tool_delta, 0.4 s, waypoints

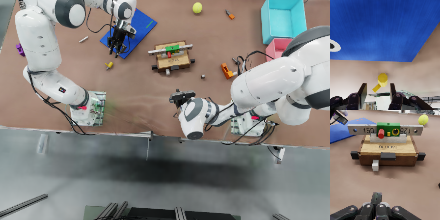R 81 918 316, -15 61 78, 98 0 19, 1. L -338 985 595, -43 64 -63, 83 1 -55, 40. Camera 1035, 0 98 22, 100 0 0

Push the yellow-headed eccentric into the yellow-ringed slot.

R500500500500500500499 L497504499499499500501
